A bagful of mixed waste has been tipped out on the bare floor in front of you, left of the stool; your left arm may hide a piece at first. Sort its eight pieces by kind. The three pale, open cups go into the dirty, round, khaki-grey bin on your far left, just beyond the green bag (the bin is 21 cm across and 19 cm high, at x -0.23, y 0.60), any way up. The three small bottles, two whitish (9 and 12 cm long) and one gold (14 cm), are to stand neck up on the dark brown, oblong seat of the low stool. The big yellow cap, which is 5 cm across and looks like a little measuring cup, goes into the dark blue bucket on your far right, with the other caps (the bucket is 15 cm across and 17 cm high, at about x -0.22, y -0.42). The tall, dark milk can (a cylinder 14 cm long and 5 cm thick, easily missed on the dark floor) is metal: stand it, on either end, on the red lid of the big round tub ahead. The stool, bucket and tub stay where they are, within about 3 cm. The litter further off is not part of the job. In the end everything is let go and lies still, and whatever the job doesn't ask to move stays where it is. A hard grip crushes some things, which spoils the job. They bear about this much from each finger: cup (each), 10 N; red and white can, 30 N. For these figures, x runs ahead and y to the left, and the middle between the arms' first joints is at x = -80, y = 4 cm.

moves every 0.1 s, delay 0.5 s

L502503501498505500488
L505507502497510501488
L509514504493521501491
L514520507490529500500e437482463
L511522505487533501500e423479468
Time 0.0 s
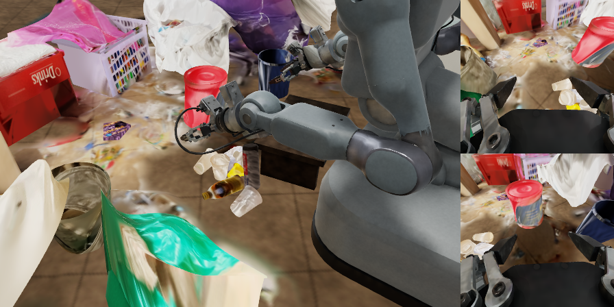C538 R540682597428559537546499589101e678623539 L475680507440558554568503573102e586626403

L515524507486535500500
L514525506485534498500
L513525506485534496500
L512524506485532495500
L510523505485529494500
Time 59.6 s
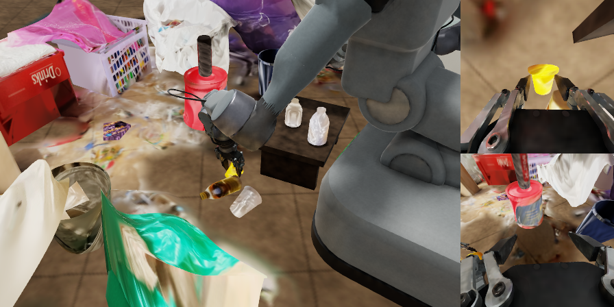C538 R540682597428559537546499589101e678623539 L506735525515597519580500440048e512621431

L500472548501516501490
L500487559501519501490
L496499557500519501490e497498568
L495518539499513501490e506502556
L494532522499507500490
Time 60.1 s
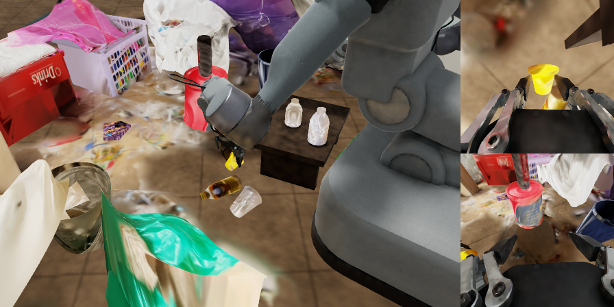C538 R540682597428559537546499589101e678623539 L507724528516597518577499437048e510618432

L495539502498503500490
L496534498
L497523495
L499514496
L499505499
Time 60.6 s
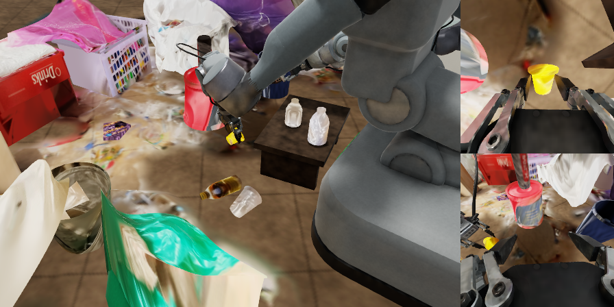C538 R540682597428559537546499589101e678623539 L507724554521597515555501416048e507618458

hold
hold
hold
L500500500500500500520
L500500500500500500520
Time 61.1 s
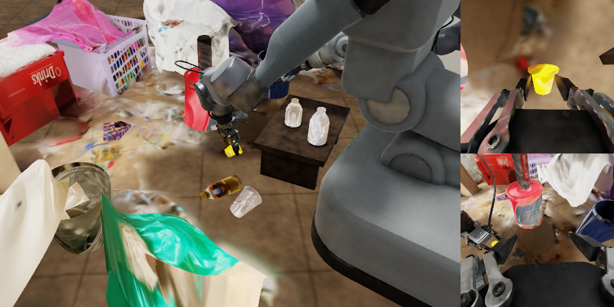C538 R540682597428559537546499589101e678623539 L506734553520597514554500416048e511619465

L500500500500500500518
L500499500500500500506
L498490499
L496480497
L490461496
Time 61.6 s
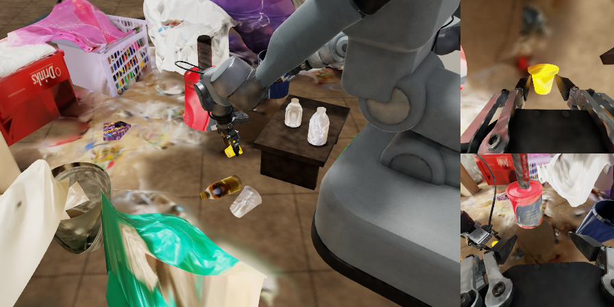C538 R540682597428559537546499589101e678623539 L506734553520597514554500416062e510619465

L488446496
L489451500
L494464502
L499482501
L498493501e494494498
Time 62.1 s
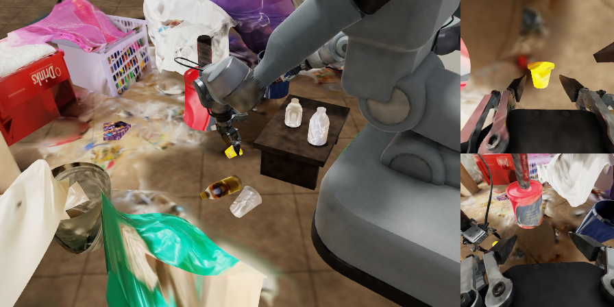C538 R540682597428559537546499589101e678623539 L505729551520597512554499416067e508618462

hold
L498499499
hold
hold
hold
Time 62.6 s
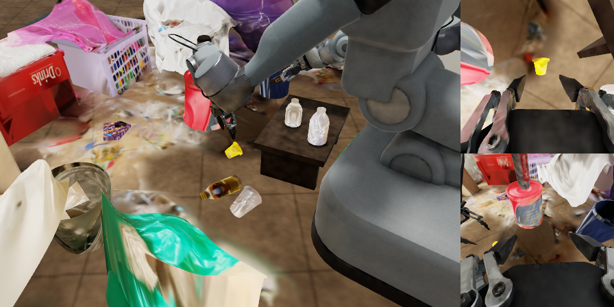C538 R540682597428559537546499589101e678623539 L502712550520597514554500416067e502613455

hold
hold
hold
hold
L502500492499499501521
L503499484499498501521
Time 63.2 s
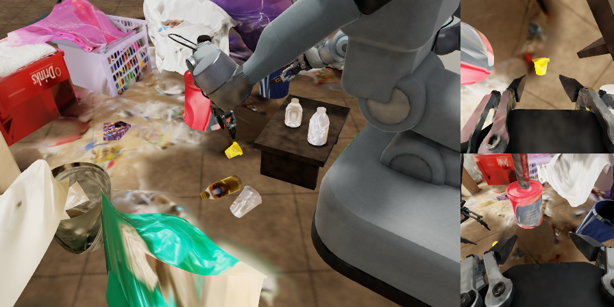C538 R540682597428559537546499589101e678623539 L502712550520597514554501416067e501612454

L508499466499497501515
L510498453499495501500
L513496444499494501500
L516493443499494501500
L517493441499494501500
L517493441499494501500
L517494440499493501500
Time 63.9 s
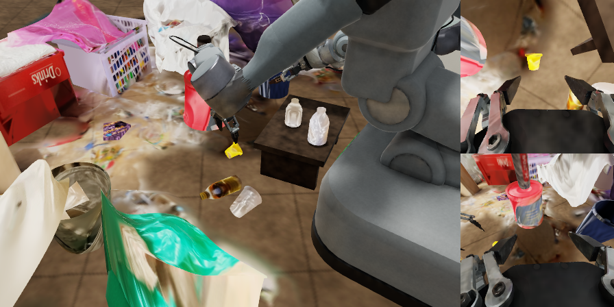C538 R540682597428559537546499589101e678623539 L503712537518598512559500420087e501611442

L517494440500493501500
L516499446499494501500
L514505452499495501500e520486460
L513516470500497501500e519499477
L510526481500498500500
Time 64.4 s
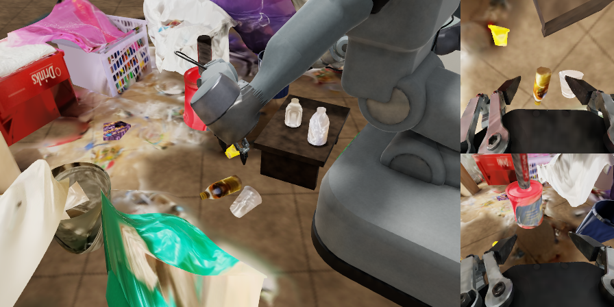C538 R540682597428559537546499589101e678623539 L508709509513598512569499427087e504606416

L507525495
L503521498
L502512501
L502505499
hold
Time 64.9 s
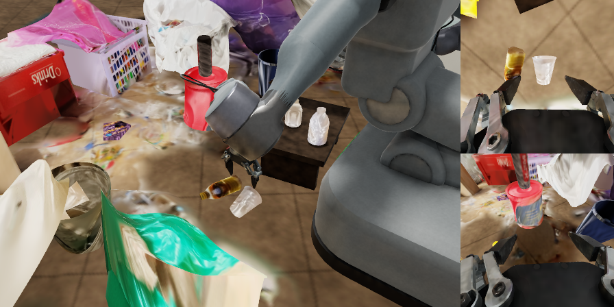C538 R540682597428559537546499589101e678623539 L515714487510599512575501434087e512600396

hold
hold
L501506500
L502510501
L504520501
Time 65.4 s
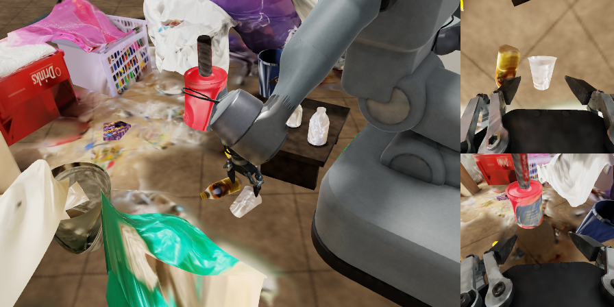C538 R540682597428559537546499589101e678623539 L515719486510599512576500435087e514603397

L505527502499501500500
L505530500
L503528500
L501520499e511513505
L502513499e510510502
L501506500500499500495
L499503500500499501495
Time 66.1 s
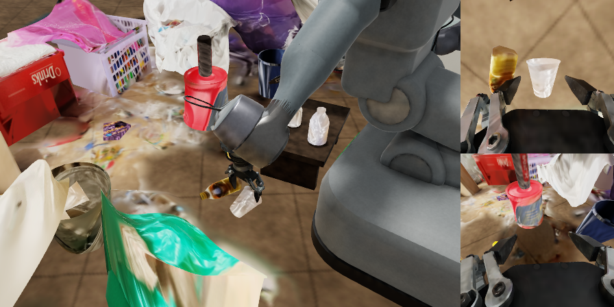C538 R540682597428559537546499589101e678623539 L516727488510599512575500434087e515607400

L499501500500500501494
L499501500500500500494
L500500500500500500494
L500500500500500500494
L500500501500500500494
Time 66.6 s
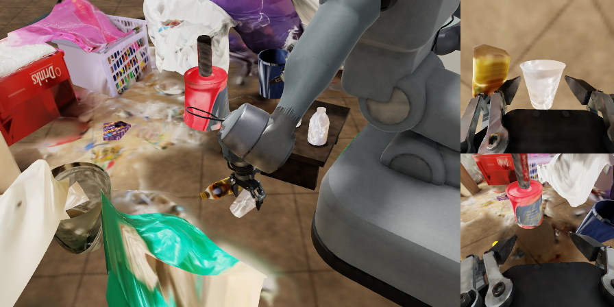C538 R540682597428559537546499589101e678623539 L517734488510599511575500434084e518612403

L500500501500500500494
L500500500500500500494
L499500500500500500494
L499500500500500500494
L499500500500500500494
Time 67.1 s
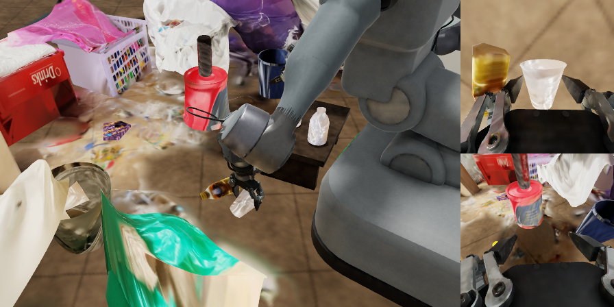C538 R540682597428559537546499589101e678623539 L517735488510599511575500434075e519612403

L499500500500500500494
hold
hold
hold
L500493500500500500507
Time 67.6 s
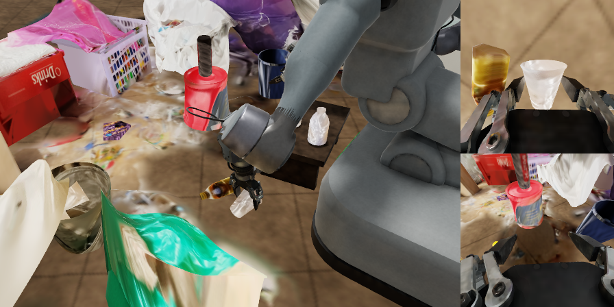C538 R540682597428559537546499589101e678623539 L517735488510599511575500434066e519612403

L499486500
L496470500501501501500
L495459500502503502500
L492454501503505503500
L491455502503507503500
L491466501502506503500e498486488
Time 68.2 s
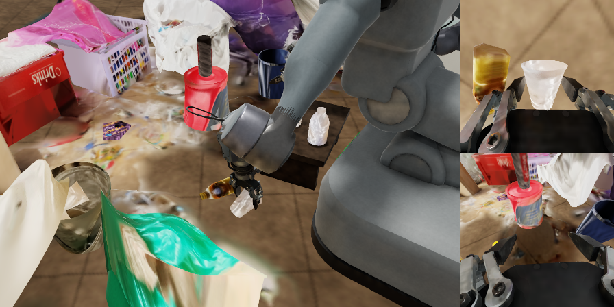C538 R540682597428559537546499589101e678623539 L517733487510599511575500434066e518611402

L493477502502505503500e502492491
L500490500
L501496499
L502499500
hold
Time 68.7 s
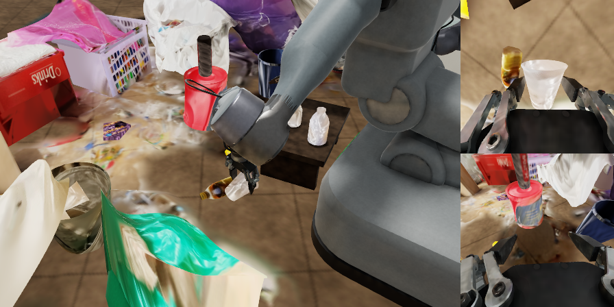C538 R540682597428559537546499589101e678623539 L512713486506599513569505428066e514601395

hold
hold
L496493498500502501500
L491485497500504503500
L479468496502510507500
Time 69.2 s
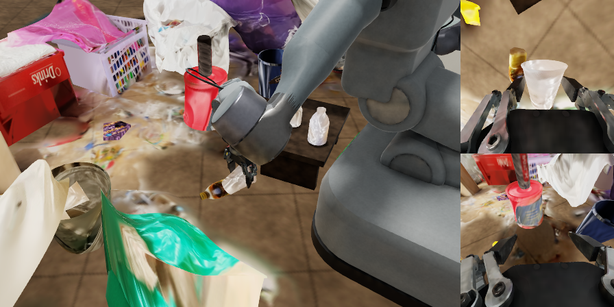C538 R540682597428559537546499589101e678623539 L512710487505599514567507426066e514598393

L473455496503514509500
L467446494502516511500
L467443495502517512500
L465441494501517514500
L466441494500516514500
L465445494499515514500
L461448493498514514500
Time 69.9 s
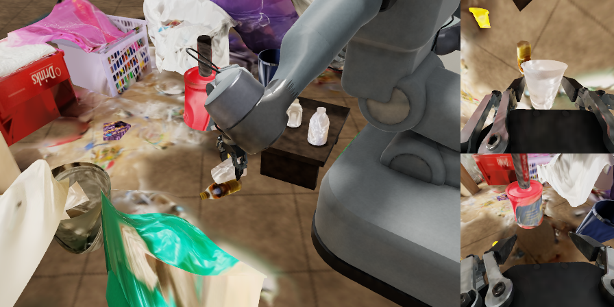C538 R540682597428559537546499589101e678623539 L501694482496599515551515415066e512586388

L453463490495510512500
L446475488493507511500
L438489484492504509500
L434496483491502508500
L432501481490500506500e492527514
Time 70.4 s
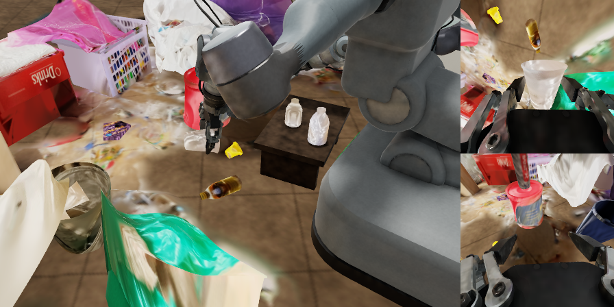C538 R540682597428559537546499589101e678623539 L485669478479596516524521405066e511569381

L433503483490499505500
L435512482490497503500
L438519482490497501500
L440527481489495499500
L441532480488492497500
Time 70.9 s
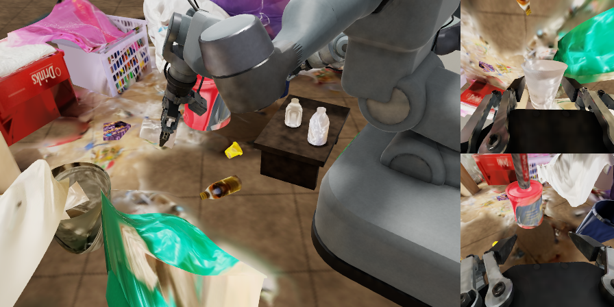C538 R540682597428559537546499589101e678623539 L453660469463593504509508401066e508571384

L449537482489492497500
L454539481491492497500e480515546
L468545483494494497500e486510536
L476548484496496499500
L487549485497498499500
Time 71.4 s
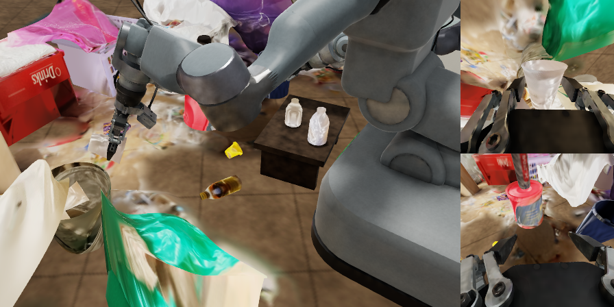C538 R540682597428559537546499589101e678623539 L422670461463591484514488402066e501586399

L493547488
L496538490
L498531491
L498520493
L499513495
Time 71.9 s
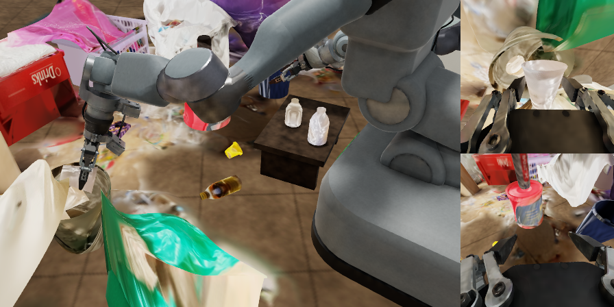C538 R540682597428559537546499589101e678623539 L407691455467590474521480404066e495595417

L500506498
L501503500
hold
hold
L500501500500500500514
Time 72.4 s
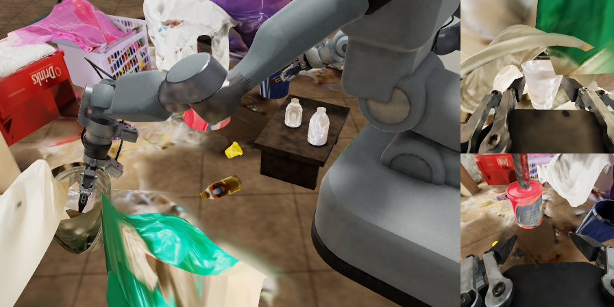C538 R540682597428559537546499589101e678623539 L405704452467590472521479405066e495599423

L500500500500500500511
L500500500500500500507
hold
L502493502
L503488503
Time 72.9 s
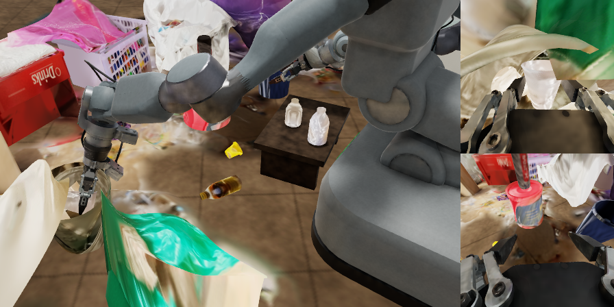C538 R540682597428559537546499589101e678623539 L405705452468590472521479405068e495599424

L506475507
L510464510
L510459513
L510459515
L507469512
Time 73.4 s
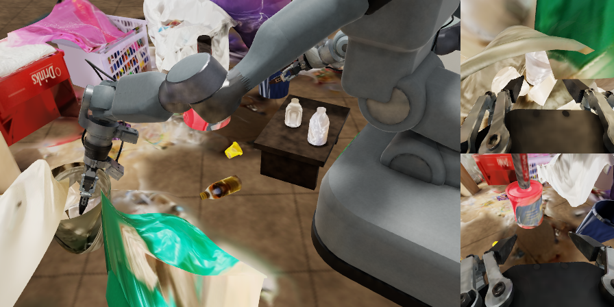C538 R540682597428559537546499589101e678623539 L405704452468590472521478405076e495599423

L503478510e496486492
L502489504e496489495
L499494500
hold
hold
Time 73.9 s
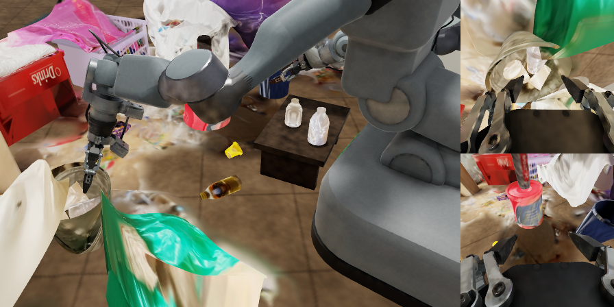C538 R540682597428559537546499589101e678623539 L410687456468590471522478405076e495594416

hold
R496497495500497497479
R492494489501494493479
R480484478502487488484
R473480469503482483495e477470633
R465477462503477482500e445432692
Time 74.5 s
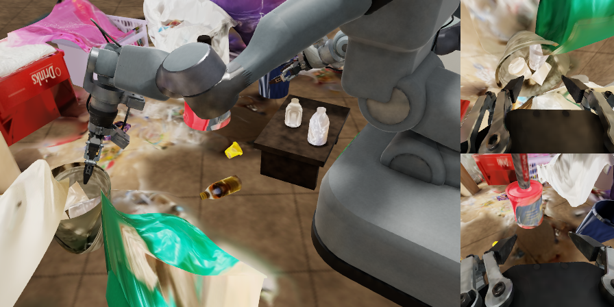C538 R540682597428559537546499589101e678623540 L411683457467590472521478405076e494591415

R471488457505471474500e402403697
R478503457506467470500e372390660
R484515465507465467500e353378623
R489533477508462466500e342368591
R489546488509459466500e339371558
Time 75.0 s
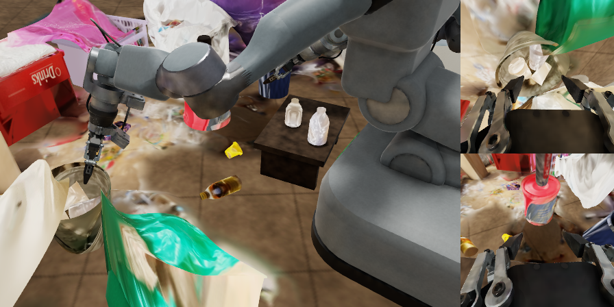C538 R528675584433570523526493596081e666618566 L411683457468590472521479405076e494591414

R490560502509461469500e353394528
R489567519509465474500e372420502
R488570531508477483500e409460484
R487565527506490493500
R495559508502498497500
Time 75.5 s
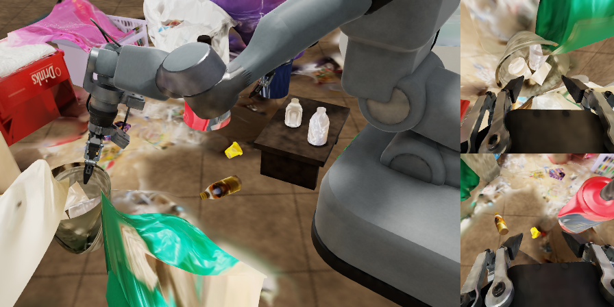C538 R515677556446584494483496599081e630596608 L411683457468590472521479405076e494591414

R496553500
R495538500e480515482
R497526501e482506486
R497511504
R499504504
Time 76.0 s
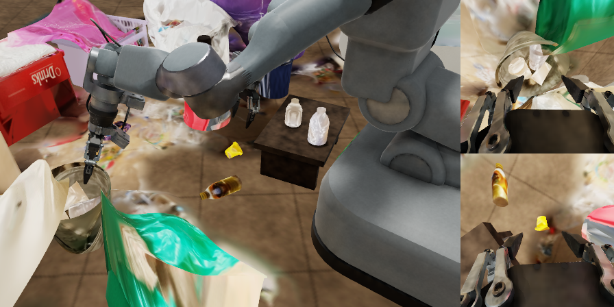C538 R510706555476596484444500583081e586576608 L411683457468590472521479405076e494591414

hold
hold
hold
hold
hold
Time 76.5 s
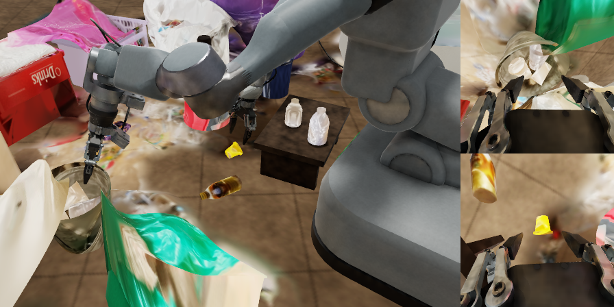C538 R508720555476596485445500583081e579583601 L411683457468590472521479405076e494591414

R499504500
R498508500
R496518500
R493525500501499500500e488514484
R494527500e488516483
R494524501
R496518502
R497512501
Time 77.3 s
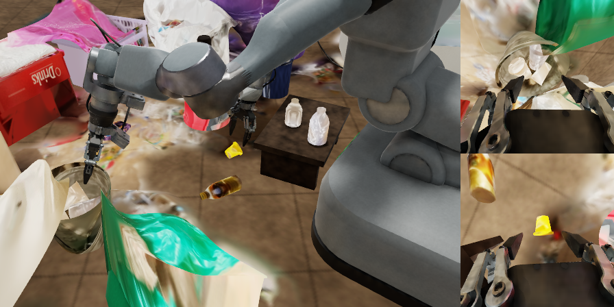C538 R507724554476596484445501583081e577585599 L411683457468590472521479405076e494591414

R498506502500500500460
R499502502500500500460
R499500502501500500460
R500500501501500500460
R500500501500500500460
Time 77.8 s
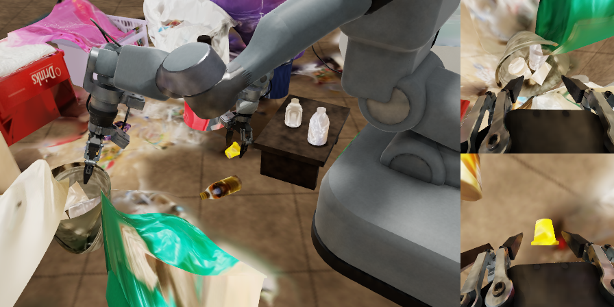C538 R505733553477596484444500583081e574591593 L411683457468590472521479405076e494591414

R500500501500500500460
R500500501500500500460
hold
hold
R502493504501499499490
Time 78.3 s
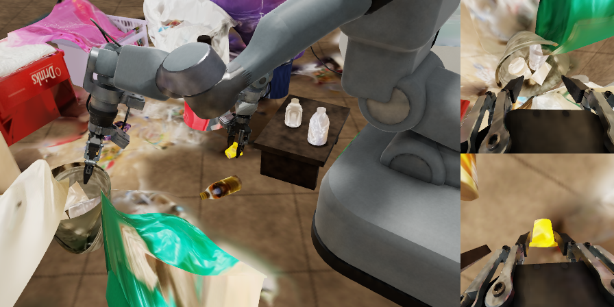C538 R505734553477596484444500583049e573592592 L411683457468590472521479405076e494591414

R504487508502497497490
R511476518506493493490
R519469526508489489490
R517473525507489489490
R512481521506492492490
R507492508503496496490
R503497501
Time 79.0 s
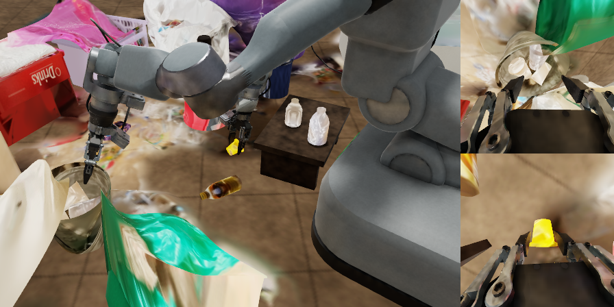C538 R507730557483598488441500580049e572588593 L411683457468590472521479405076e494591414

R502500498
R501500498
hold
hold
hold
